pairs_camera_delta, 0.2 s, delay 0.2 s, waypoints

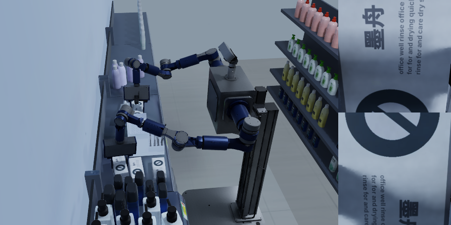R -192 4 2078, 0 94 33, -100 0 0, 66. L -250 259 1708, -11 73 68, 96 -9 26, 67. Camera 1227, 0 -83 -56

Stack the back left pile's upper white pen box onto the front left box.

R: position x=+2 y=-16 z=-11 grip=-15 | L: position x=+3 y=-16 z=-12 rotation rx=+0.5 ry=-0.2 rz=-0.6 grip=-16
